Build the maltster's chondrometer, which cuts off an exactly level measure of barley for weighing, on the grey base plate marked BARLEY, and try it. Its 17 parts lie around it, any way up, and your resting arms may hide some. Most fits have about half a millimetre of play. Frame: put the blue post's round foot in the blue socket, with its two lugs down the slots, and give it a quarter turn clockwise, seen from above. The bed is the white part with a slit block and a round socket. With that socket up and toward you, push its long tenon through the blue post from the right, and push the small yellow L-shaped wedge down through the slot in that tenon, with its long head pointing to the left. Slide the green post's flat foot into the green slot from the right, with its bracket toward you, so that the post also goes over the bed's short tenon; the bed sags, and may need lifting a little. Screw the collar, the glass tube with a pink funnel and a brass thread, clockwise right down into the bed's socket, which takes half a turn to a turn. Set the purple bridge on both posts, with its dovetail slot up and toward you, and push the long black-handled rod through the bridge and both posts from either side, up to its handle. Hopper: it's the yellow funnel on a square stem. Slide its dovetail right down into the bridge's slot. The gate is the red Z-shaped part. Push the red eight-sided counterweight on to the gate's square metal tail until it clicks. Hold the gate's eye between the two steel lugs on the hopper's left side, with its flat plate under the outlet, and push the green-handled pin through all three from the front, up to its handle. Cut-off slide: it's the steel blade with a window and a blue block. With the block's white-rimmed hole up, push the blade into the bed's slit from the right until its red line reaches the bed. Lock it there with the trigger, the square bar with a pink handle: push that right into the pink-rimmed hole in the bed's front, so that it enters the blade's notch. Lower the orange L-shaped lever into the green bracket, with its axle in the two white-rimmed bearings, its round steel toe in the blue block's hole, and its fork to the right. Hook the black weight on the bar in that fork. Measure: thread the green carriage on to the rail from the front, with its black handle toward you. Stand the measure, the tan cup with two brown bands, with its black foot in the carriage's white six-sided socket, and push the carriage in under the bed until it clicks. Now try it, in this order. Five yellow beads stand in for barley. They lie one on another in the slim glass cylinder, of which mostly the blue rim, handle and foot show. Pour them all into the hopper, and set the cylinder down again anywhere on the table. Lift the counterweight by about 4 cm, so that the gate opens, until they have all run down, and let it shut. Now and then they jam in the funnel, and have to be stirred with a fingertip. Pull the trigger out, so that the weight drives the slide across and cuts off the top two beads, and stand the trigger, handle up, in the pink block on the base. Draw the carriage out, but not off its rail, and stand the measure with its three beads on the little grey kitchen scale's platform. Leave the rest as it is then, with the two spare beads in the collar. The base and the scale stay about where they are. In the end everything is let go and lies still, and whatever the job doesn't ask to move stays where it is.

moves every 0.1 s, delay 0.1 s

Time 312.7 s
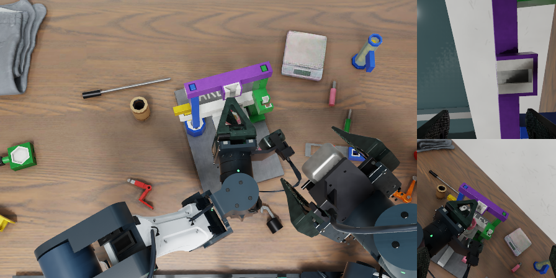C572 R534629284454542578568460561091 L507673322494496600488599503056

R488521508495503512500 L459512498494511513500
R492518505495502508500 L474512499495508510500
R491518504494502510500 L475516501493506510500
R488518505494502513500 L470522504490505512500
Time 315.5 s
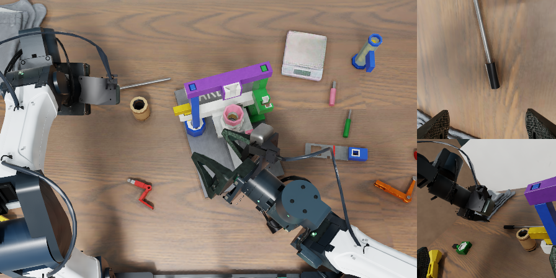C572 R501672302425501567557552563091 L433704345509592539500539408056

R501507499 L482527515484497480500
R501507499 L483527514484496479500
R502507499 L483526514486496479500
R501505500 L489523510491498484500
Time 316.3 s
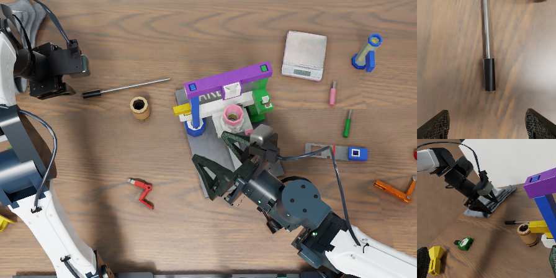C572 R502674302425502566557553563091 L423711353537591517519510402056

L495526503494498489500
L497525502494498490500
L499525500495499492500
L501526500496499494500
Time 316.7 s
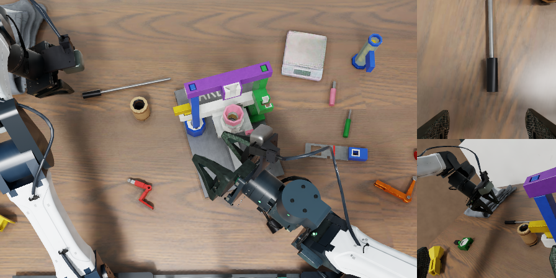C572 R502674302425503566557553563091 L422713354542589515521506402056

L503525499496500495500
L503525498496500495500
L502525497496500495500
L501524497496500496500
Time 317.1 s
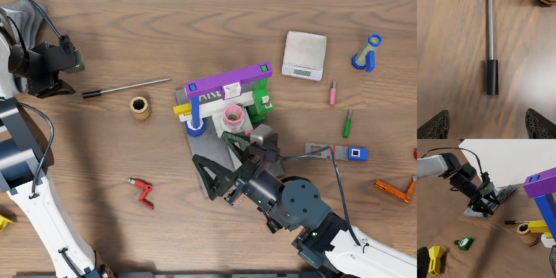C572 R502674302425503566557553563091 L423714354544589515521506402056

L501523497496500496500
L501523497495500496500
L501523497496500496500
L500523497496500496500
L501518496496500497500
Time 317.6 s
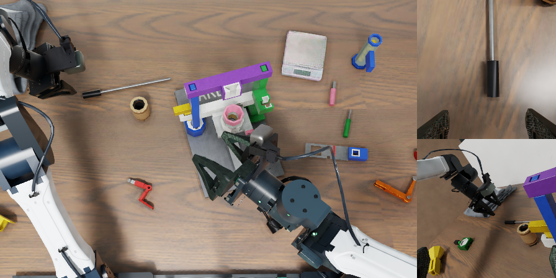C572 R502674302425503566557553563091 L423717354545588513521503402056

L501511497498500498500
L500505497
L500502497
L500502497
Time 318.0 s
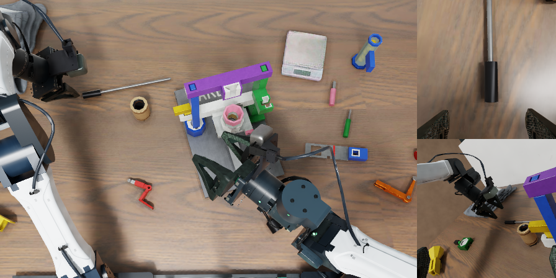C572 R502674302425503566557553563091 L424719354547588512522501402056

hold
hold
hold
hold
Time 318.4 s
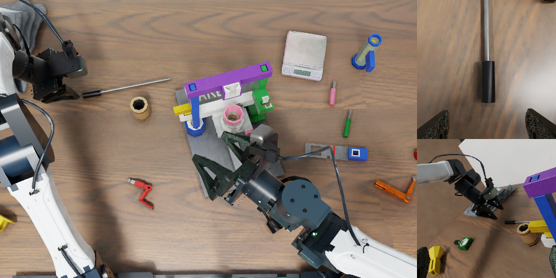C572 R502674302425503566557553563091 L424720353547588511522501402056

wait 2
L503506501
L507514502
L511518502
L512516501
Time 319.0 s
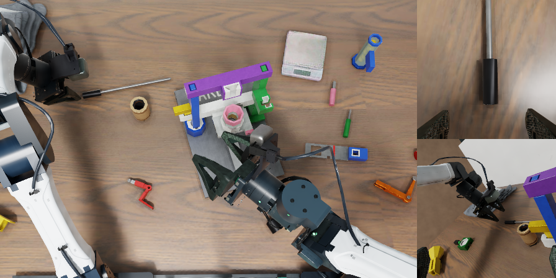C572 R502674302425503566557553563091 L423724354546588513522503402056

L512510501
L513508501
L511507502
L511508502
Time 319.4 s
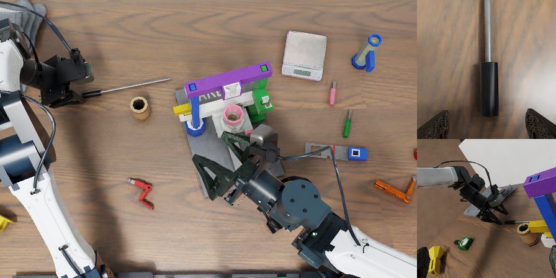C572 R502674302425503566557553563091 L425728354546588513521503402056

L511508502
L511508502
L510507501
L510508501
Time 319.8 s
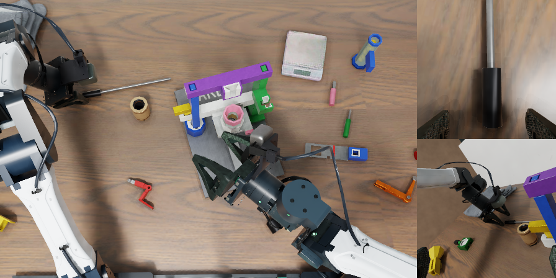C572 R502674302425503566557553563091 L426729355546588513521504402056

L510508500
L509507500
L509505500
L508504500
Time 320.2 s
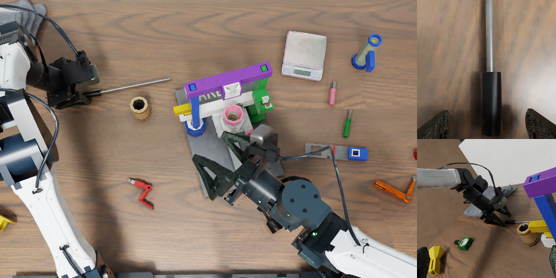C572 R502674302425503566557553563091 L427730355546588513522503402056

L507504501
L507504500
L506504500
L504504500
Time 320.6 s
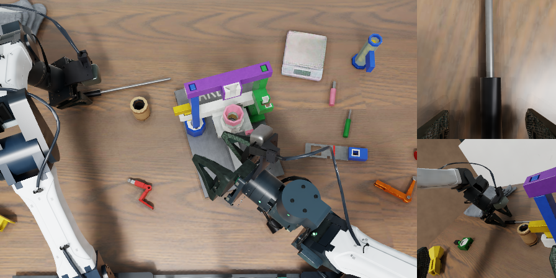C572 R502674302425503566557553563091 L429730355546588513522503402056

L501503500
hold
hold
hold
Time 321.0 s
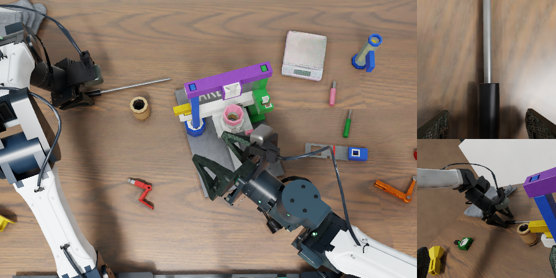C572 R502674302425503566557553563091 L429732355547588512522501402056

hold
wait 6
L499499501500500500460
L499499501500499500460
L499499502501499501465
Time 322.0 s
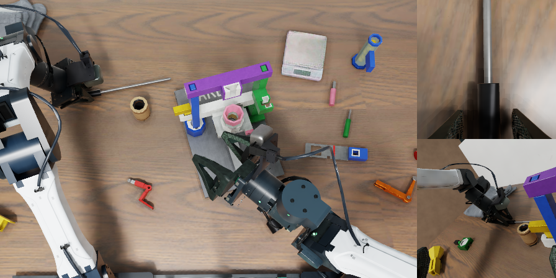C572 R502674302425503566557553563091 L429732355547588512522501402017

L499499501500500501483
L500499500500500500486
L500499500500500500486
L499499501500500500486
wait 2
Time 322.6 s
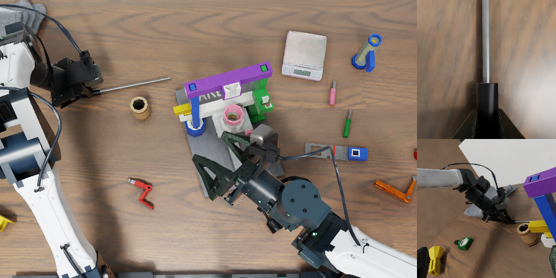C572 R502674302425503566557553563091 L429731355546588512522502403014

hold
hold
hold
L499486496501500500490
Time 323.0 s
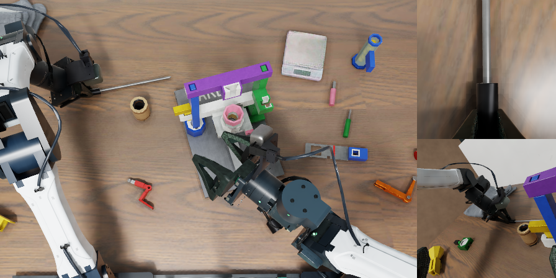C572 R502674302425503566557553563091 L429731355546588512522502403014

L499471493
L498467494
L498456491507500502490
L497446488511500503490
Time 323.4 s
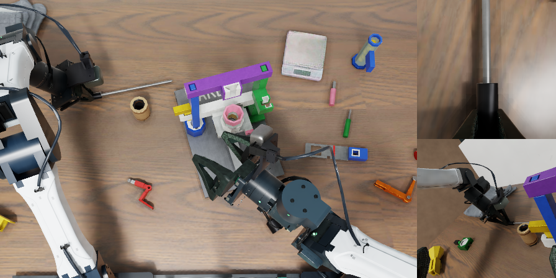C572 R502674302425503566557553563091 L430727351548587509522498403014

L498444482511500503490
L498448478510500503490
L499455473509500502490
L501459469509500501490
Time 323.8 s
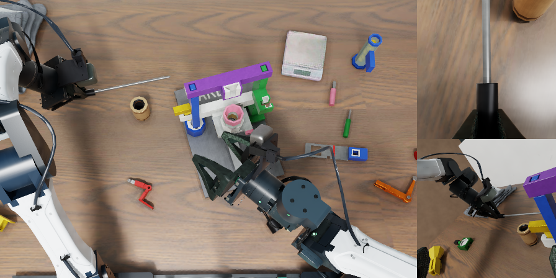C572 R502674302425503566557553563091 L430713344545588515523505403015

L500468478508501501490
L501467478509501501490
L503466474508501501490
L504461468509500501490
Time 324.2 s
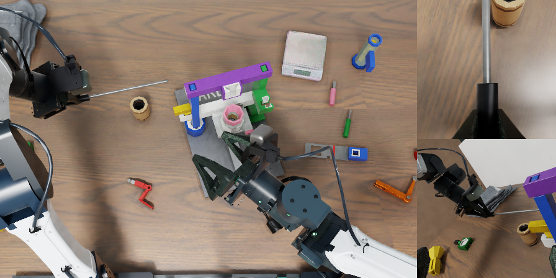C572 R502674302425503566557553563091 L430706338544588519523509403015

L502466476509500501490
L504467474508500501490
L505469470507500500490
L506466465507499500490
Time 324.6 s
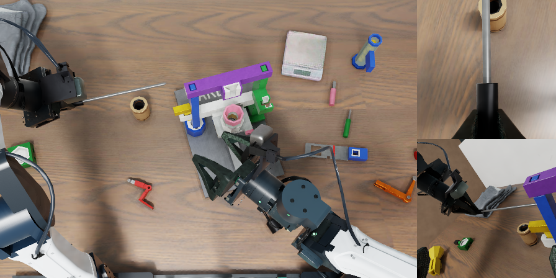C572 R502674302425503566557553563091 L431696330542587525524516404015

L505461466509499501490
L506463468509499501490
L506471473507500501490
L507478477506500500490
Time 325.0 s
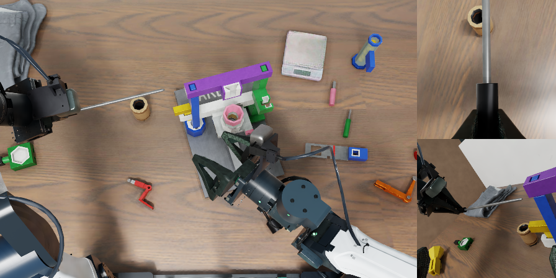C572 R502674302425503566557553563091 L431684321540586532526523406015

L509483480505500500490
L509486483504500500490
L511489487504500500490
L513492491
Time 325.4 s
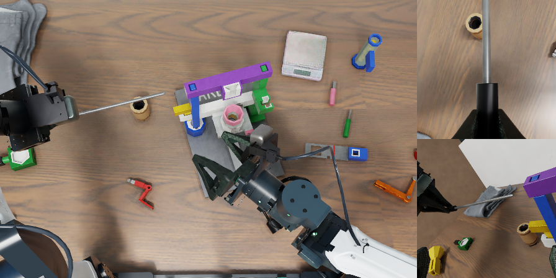C572 R502674302425503566557553563091 L432680317539585535525526407015

L514495493
L513496494
L513497495
L514497496
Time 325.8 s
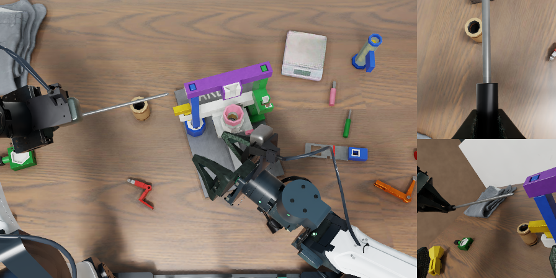C572 R502674302425503566557553563091 L435680317539585535526526407015

L514497496
L512497496
L508498496
L506498496
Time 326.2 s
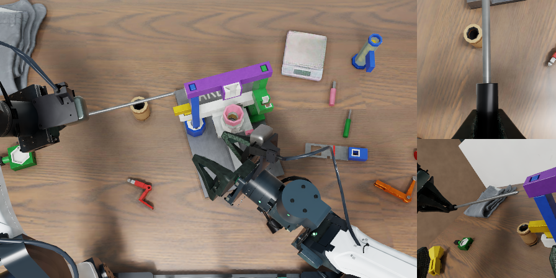C572 R502674302425503566557553563091 L437679317539585535526526407015

L505498495
L505498495
L505498495
L504498497
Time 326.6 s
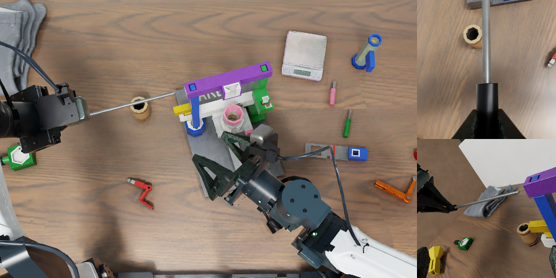C572 R502674302425503566557553563091 L438679316539585535526527407015

L503499498
hold
hold
hold
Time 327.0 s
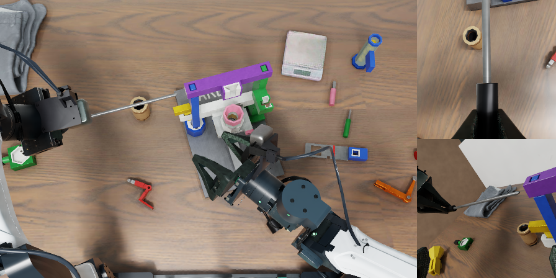C572 R502674302425503566557553563091 L438679316539585536526527407015

hold
L503500501500500498490
L506501501
L505501501
L505501501
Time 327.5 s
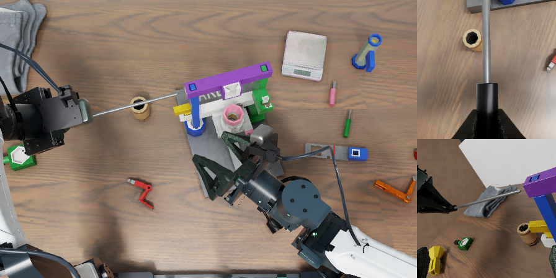C572 R502674302425503566557553563091 L440679316540584536526527407015

L504500501500500499490
L505500501
L505500501
L503500501
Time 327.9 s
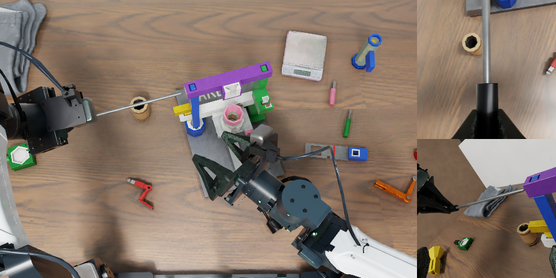C572 R502674302425503566557553563091 L441679317541584536526527407015

hold
hold
hold
L502500501
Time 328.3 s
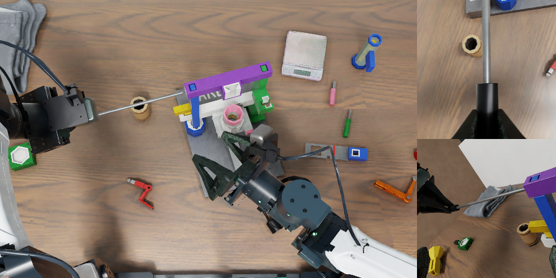C572 R502674302425503566557553563091 L442679317541584536526527407015

L505500502
L507500502
L508500502
L505500501
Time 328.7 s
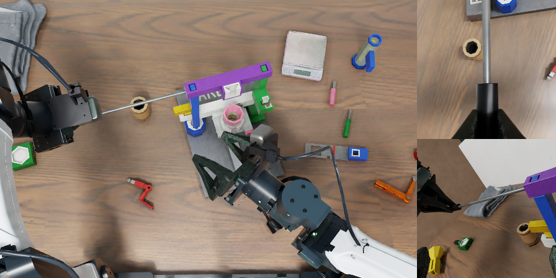C572 R502674302425503566557553563091 L444679318542584536526527407015

L505501501
L505500501
L504500501
hold
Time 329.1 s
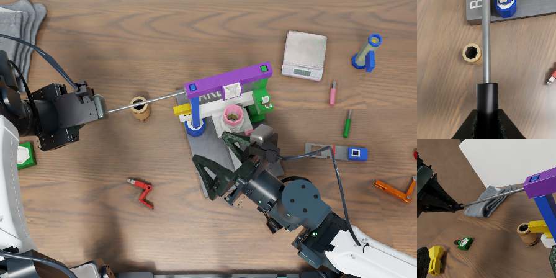C572 R502674302425503566557553563091 L446679318542583536526527407015

hold
hold
hold
L505500501
L511500503
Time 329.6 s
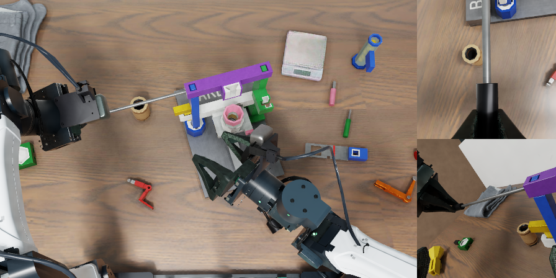C572 R502674302425503566557553563091 L447679319542583536526527407015

L515500503500499500490
L515500503
L518500504
L521500505
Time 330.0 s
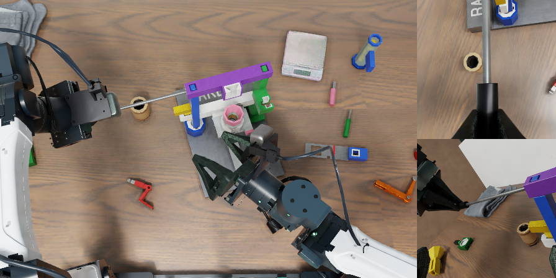C572 R502674302425503566557553563091 L452679320541583537526528407015

L523500505
L523500505499499498490
L523500506
L523500506
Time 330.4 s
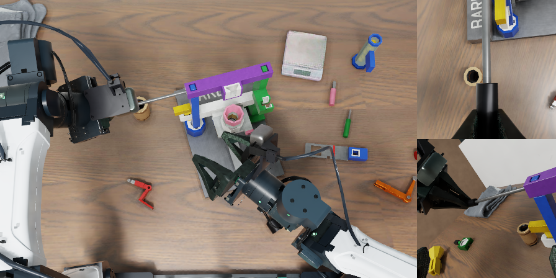C572 R502674302425503566557553563091 L460679322541583537525528407015

L524500506
L524500506
L525500507
L525500508
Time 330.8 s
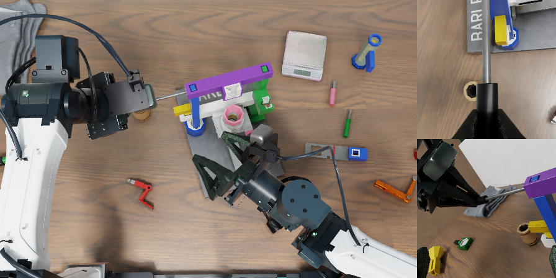C572 R502674302425503566557553563091 L467679324541583537526529408015

L527500509
L529500510
L528500510499501497490
L521499509499501497490
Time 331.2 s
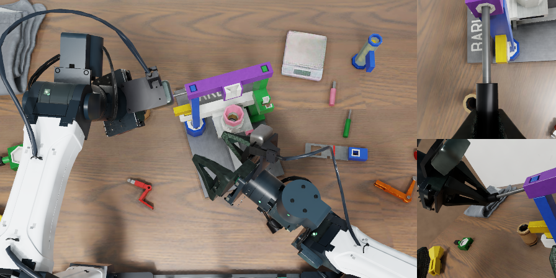C572 R502674302425503566557553563091 L474679325540583538527529408015

L516498508
L518498508
L518498508
L518498508499502498490
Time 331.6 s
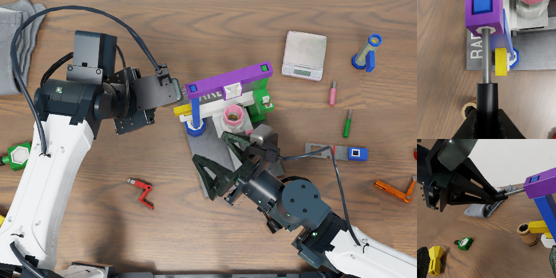C572 R502674302425503566557553563091 L477679326540583538528528408015

L518498508499502498490
L518498508499502498490
L518498508500502498490
L518498508500502497490
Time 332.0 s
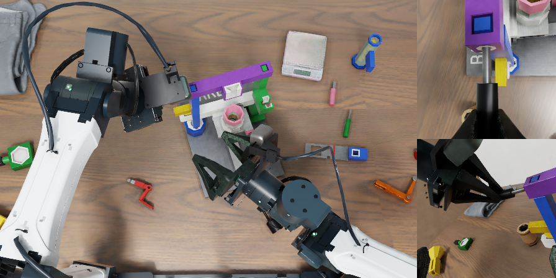C572 R502674302425503566557553563091 L480679327540584538528528408015

L516498507499502497490
L517498507499502497490
L518498508499502496490
L517498507499502497490
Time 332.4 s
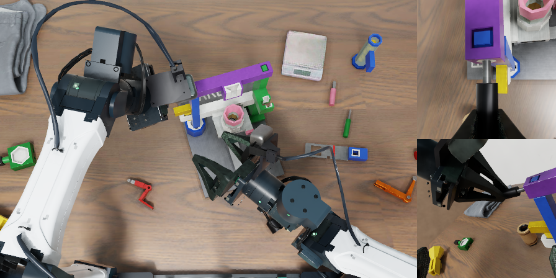C572 R502674302425503566557553563091 L482679328539584538528529408015

L514498506499502497490
L512498506499502496490
L511498506499502497490
L511498505499503497490
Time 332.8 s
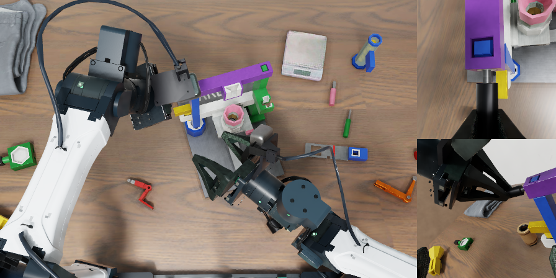C572 R502674302425503566557553563091 L483679328539584538528529408015

L511498505499503497490
L508498504499502497490
L506498502500502497490
L505498501500501497490
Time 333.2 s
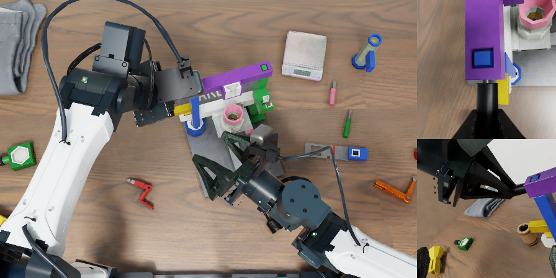C572 R502674302425503566557553563091 L485679329540584537527528408015

L504498500
L504498500
L504498500
L504498500
L503498500
L502498500
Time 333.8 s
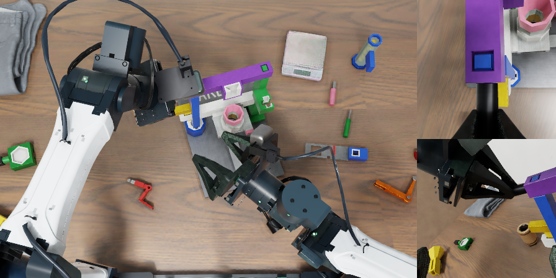C572 R502674302425503566557553563091 L485679330542583537527527408015

L502498500
L502499500
L501499500
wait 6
L501499500500501499514
L501499500500500500514
L500500499500500501511
L487508499499497508500
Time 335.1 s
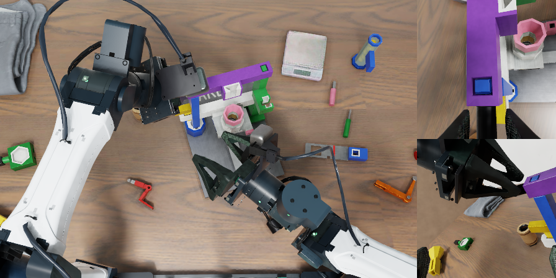C572 R502674302425503566557553563091 L491677329552578535525525407027

L482509502500495510500
L482508504501495510500
L479503503501495510500
L477497502502495510500
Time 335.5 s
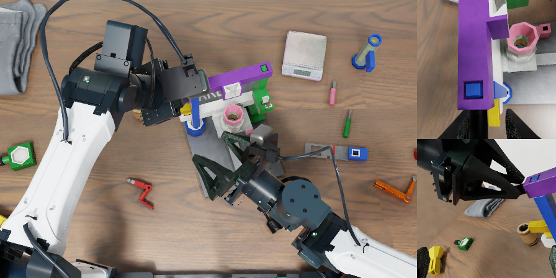C572 R502674302425503566557553563091 L490677328550580533525523406027

L473483496502496508500
L469470492503496507500
L475472496506497506500
L484479502508499505500
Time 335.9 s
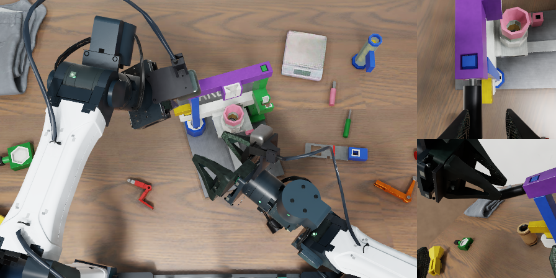C572 R502674302425503566557553563091 L484672325547582532527522406027

L489491503506499505500
L490498503503498505500
L490498502503498505500
L490498503503498505500
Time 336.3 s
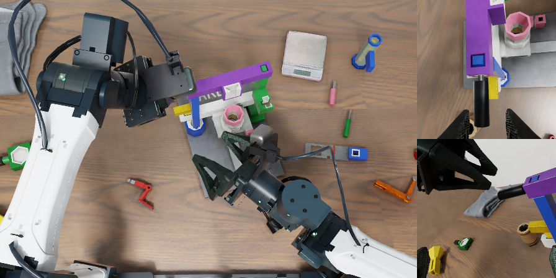C572 R502674302425503566557553563091 L484670325547582534526524406027

L491498502503498505500
L493498502502498504500
L495498501502498502500
L497498501
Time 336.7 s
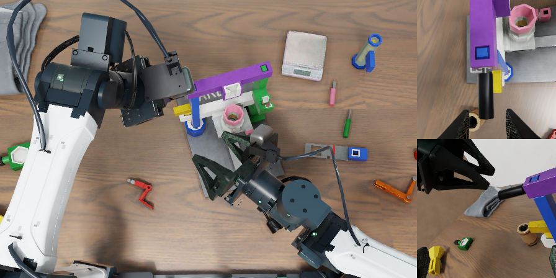C572 R502674302425503566557553563091 L482670326543583536526527407027

hold
hold
hold
hold
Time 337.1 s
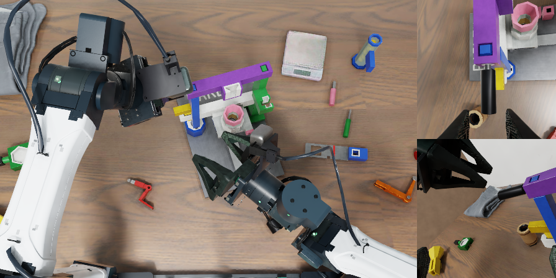C572 R502674302425503566557553563091 L481669326543582537526528408027

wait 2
L501502500
L501502499
L501502499
L500502499
L497505498499500500472
